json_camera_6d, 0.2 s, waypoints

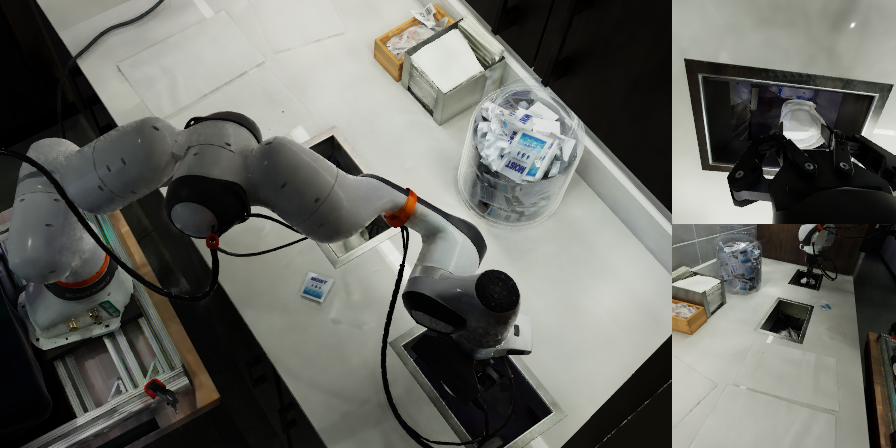R 234 270 1547, -2 50 87, -64 -67 37, 65. Camera 1484, 0 -48 -88
{"arm": {"position": [0.234, 0.270, 1.547], "rotation": [-0.765, 0.550, -0.335, -0.644, -0.670, 0.370], "gripper": 0.065}}

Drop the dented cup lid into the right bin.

{"arm": {"position": [0.243, 0.296, 1.602], "rotation": [-0.757, 0.575, -0.311, -0.654, -0.665, 0.361], "gripper": 0.026}}
